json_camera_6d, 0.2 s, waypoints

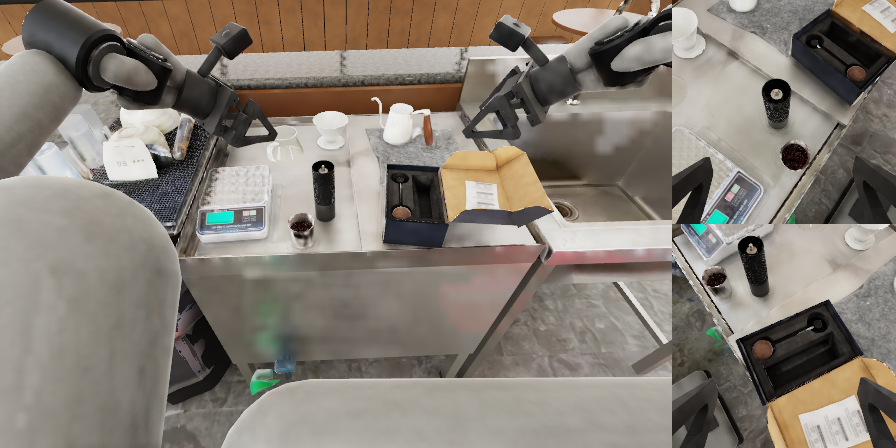R 232 -170 536, -59 21 78, 54 -61 58, 89. L -131 -163 540, 59 12 80, 64 54 -55, 89. Base. Camera 550, -2 -70 -72
{"right": {"position": [0.232, -0.170, 0.536], "rotation": [-0.599, -0.762, -0.247, 0.538, -0.611, 0.581], "gripper": 0.089}, "left": {"position": [-0.131, -0.163, 0.540], "rotation": [0.495, -0.835, -0.239, 0.640, 0.537, -0.550], "gripper": 0.089}, "base": [0.000, 0.000, 0.000]}

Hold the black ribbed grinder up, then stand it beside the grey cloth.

{"right": {"position": [0.232, -0.170, 0.536], "rotation": [-0.596, -0.766, -0.243, 0.544, -0.607, 0.579], "gripper": 0.089}, "left": {"position": [-0.131, -0.164, 0.540], "rotation": [0.494, -0.835, -0.243, 0.638, 0.538, -0.551], "gripper": 0.089}, "base": [0.021, 0.002, 0.000]}
